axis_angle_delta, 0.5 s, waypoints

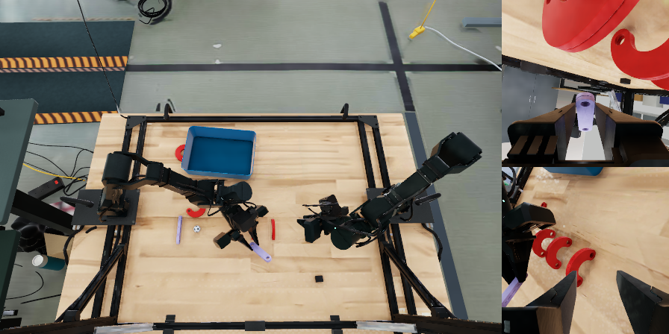R -62 -156 99, 29 74 -61, 44 -67 -60, 33. L -135 2 78, -73 -52 -45, 63 -76 -14, 21. Camera -289 18 1036, 40 -1 -92, -1 -100 1

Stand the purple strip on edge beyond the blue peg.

right position: 0.5 -2.3 2.3; rotation: 0.08 0.63 -0.77 26.2; gripper: 3.2
left position: 4.4 -6.7 0.9; rotation: 0.10 0.42 0.90 34.4; gripper: 0.0
